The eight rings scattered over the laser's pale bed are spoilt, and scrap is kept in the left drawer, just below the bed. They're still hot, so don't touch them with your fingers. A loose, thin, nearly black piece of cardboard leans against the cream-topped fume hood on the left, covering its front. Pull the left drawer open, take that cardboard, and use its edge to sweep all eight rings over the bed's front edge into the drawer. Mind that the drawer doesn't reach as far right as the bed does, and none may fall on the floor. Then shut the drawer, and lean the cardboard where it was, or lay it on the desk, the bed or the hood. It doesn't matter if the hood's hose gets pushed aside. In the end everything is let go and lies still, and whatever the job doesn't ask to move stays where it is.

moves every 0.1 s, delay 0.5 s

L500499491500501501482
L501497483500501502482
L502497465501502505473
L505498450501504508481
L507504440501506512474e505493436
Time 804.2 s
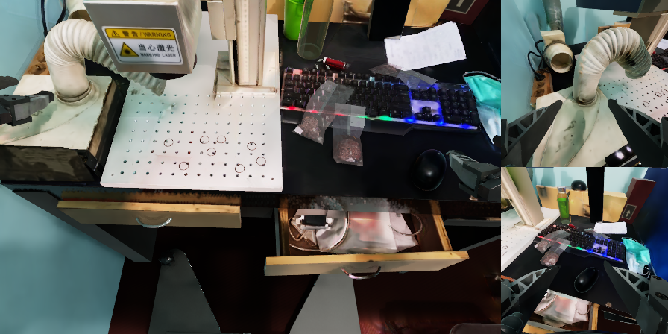C561 R581600309484557580597495522082e565588186 L401600339531557576592503461083e419589222

L509509437501507514482e510488429
L513522439500508518489
L518529446501509521500
L526540457502511523500
L531548466502512525500
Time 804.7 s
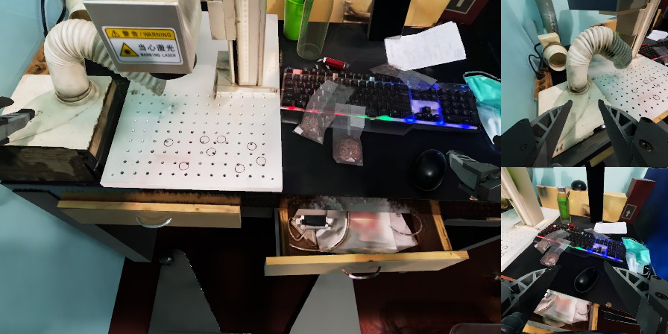C561 R581600309484557580597495522082e565588186 L402598324529558576589513456044e421589210

L537554471502513524500
L539555473502513524500
L540555474502513525500
L541554474503514525500
L538554477502513522495
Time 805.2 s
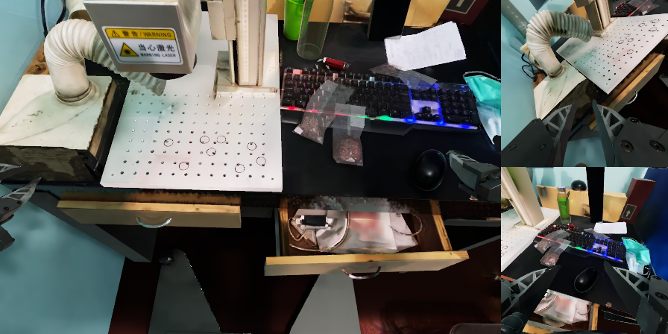C561 R581600309484557580597495522082e565588186 L411610299518562576567549444029e434583181

L536553480501511519495
L527546494501508513500
L520542505500504507500
L512534517501502503500
L509530521
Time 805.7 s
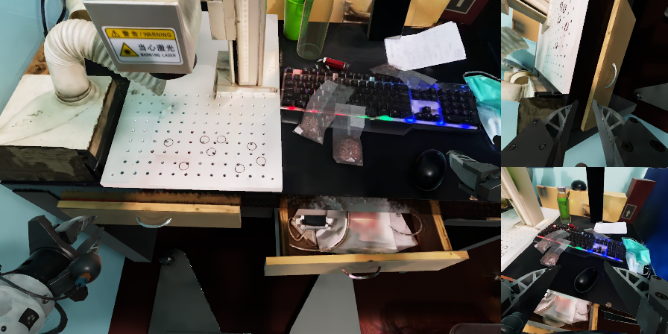C561 R581600309484557580597495522082e565588186 L428636288505562578519576438028e450573166

L504520518
L503512513
L502506507
L501501503
hold
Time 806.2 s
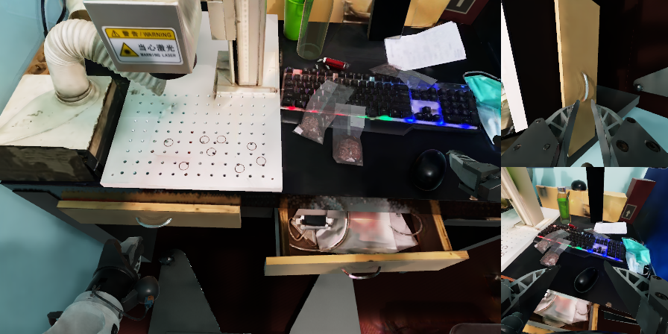C561 R581600309484557580597495522082e565588186 L438658288502562578499578438025e452576169

hold
hold
L500502505
L500504509
L501508514
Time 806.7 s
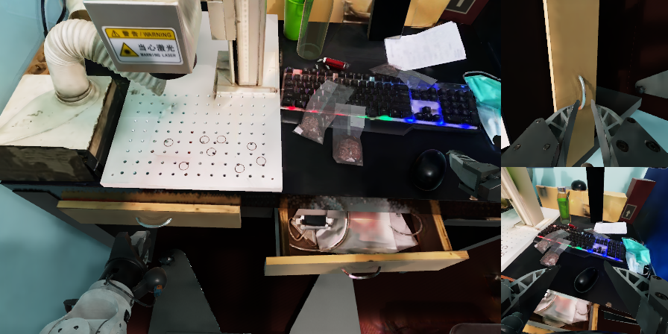C561 R581600309484557580597495522082e565588186 L439663292502562578499579438025e451581175

L501511517
L501509514500501501490
L500506510500501501490
L500503505500500500480
L500501502500500500485
L500498503501500500495
L500498503501500500495
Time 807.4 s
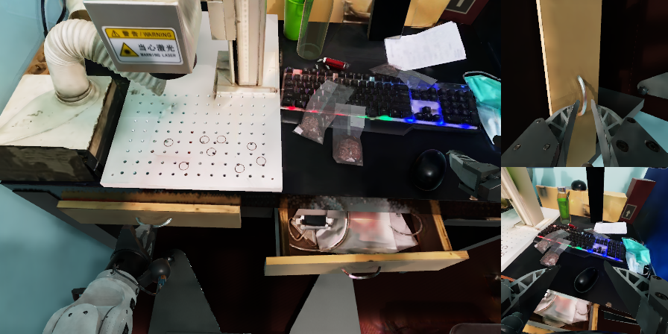C561 R581600309484557580597495522082e565588186 L440667297502562579499579438023e451584178

L500498497501500500495
L500498491
L500498478
L499498468
L499498460
L499498456
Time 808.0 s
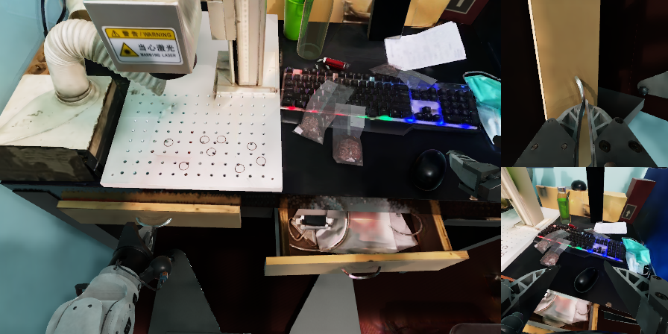C561 R581600309484557580597495522082e565588186 L440668298502562578498578438007e450585179

L499498458
L499498461
L499498472
L500498481
L500498492501500499519
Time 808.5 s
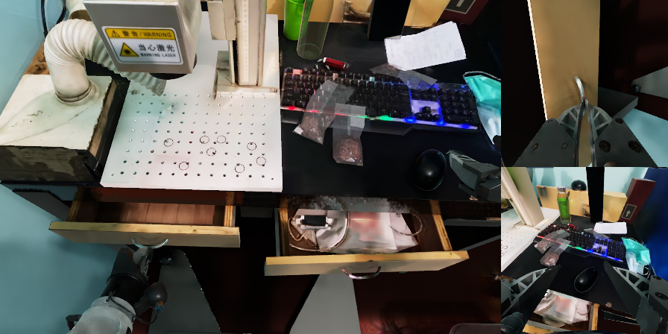C561 R581600309484557580597495522082e565588186 L439668284502562578498578438007e450578171

L500498498501500499519
L499500500500499500513
hold
hold
hold
